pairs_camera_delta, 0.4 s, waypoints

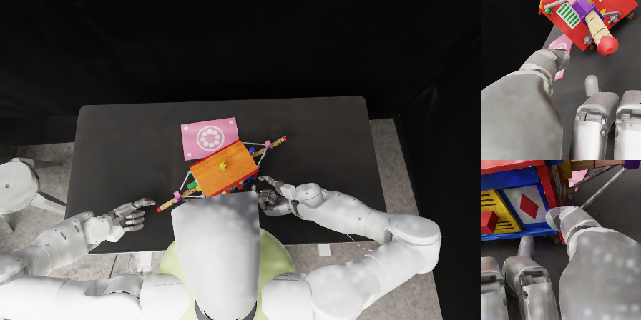R 60 81 1172, -70 -64 30, 56 -77 -32, 26, tips -41 -75 199, -37 -107 197, -20 -74 103, 1 -77 96, 20 -84 87. L -305 147 1134, 94 -31 12, -1 33 94, 29, tips -46 73 199, -43 111 199, -20 74 102, 0 76 96, 18 82 86. Camera 1217, 1 -33 -94

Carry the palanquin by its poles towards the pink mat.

R: position x=+54 y=-60 z=+17 rotation rx=+22.0 ry=+10.6 rz=-11.4 grip=+2 thumb thumb_x=+0 thumb_y=+0 thumb_z=+0 index index_x=+0 index_y=+0 index_z=+0 middle middle_x=+0 middle_y=+0 middle_z=+0 | L: position x=+0 y=+0 z=+0 rotation rx=-0.1 ry=+0.0 rz=+0.0 grip=+2 thumb thumb_x=+0 thumb_y=+0 thumb_z=+0 index index_x=+0 index_y=+0 index_z=+0 middle middle_x=+0 middle_y=+0 middle_z=+0
